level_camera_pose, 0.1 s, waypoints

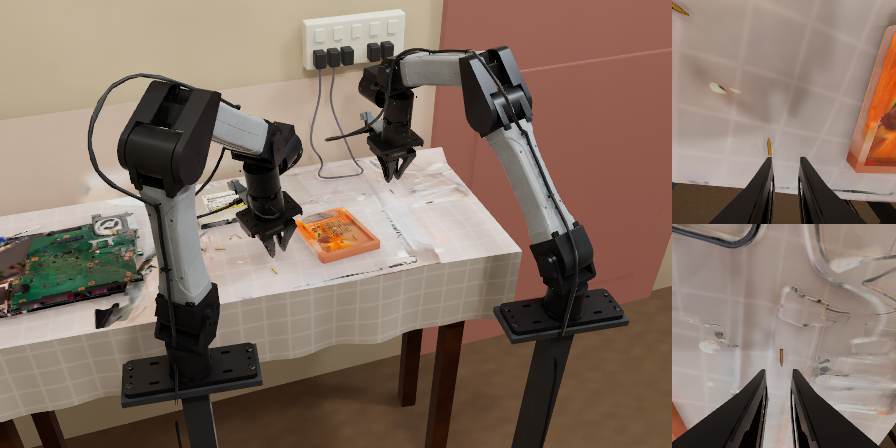R 119 774 1260, -3 100 5, 89 0 46, 21. L -111 771 1003, 7 99 12, 83 -13 54, 21. Camera 819, 0 58 81, 100 0 0
R530693565497600505589500546021 L472693501507599512583487554021

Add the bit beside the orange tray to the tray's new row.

R530697564496600506589501545021 L472697498505600503583494556021
